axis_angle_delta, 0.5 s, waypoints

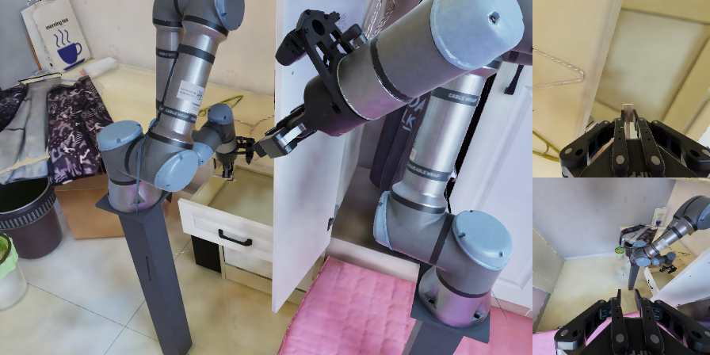R -242 -83 628, 12 70 -71, 99 -17 0, 30. L 315 299 9, 23 7 -97, -91 -35 -24, 20. Camera -686 -273 974, 70 30 -65, 40 -92 0

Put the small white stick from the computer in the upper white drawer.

right position: 0.0 0.0 0.0; rotation: 0.99 -0.02 -0.14 0.3; gripper: 3.0
left position: -0.5 -5.0 -11.5; rotation: -0.89 0.08 0.45 17.6; gripper: 0.0
